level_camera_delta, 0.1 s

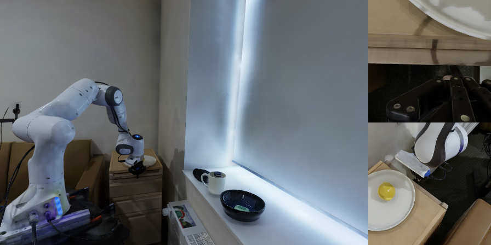R -329 575 1276, -9 94 34, 95 -2 31, 0. Camera 568, 0 13 99, 100 -2 0

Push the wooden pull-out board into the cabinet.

R494500506498500502499
